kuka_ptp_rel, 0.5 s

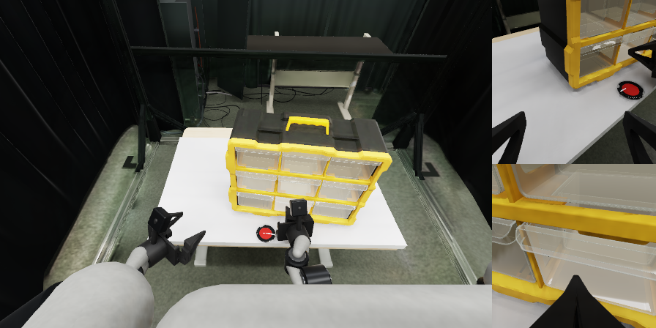R joints 34 2 -11 -100 -13 -6 1, 491 -72 58, 96 13 -26, 13 -99 -1, 0. L joints 41 70 1 -121 35 -21 -17, 394 203 134, 75 -61 -26, -63 -77 0, 84. Torso joints 627. Camera 64 58 704, 70 0 -72, 0 -100 0

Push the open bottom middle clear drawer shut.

R: PTP_REL {A1 0.28, A2 -0.05, A3 -0.07, A4 0.10, A5 -0.16, A6 -0.29, A7 0.07}
L: GRIP(85.1)
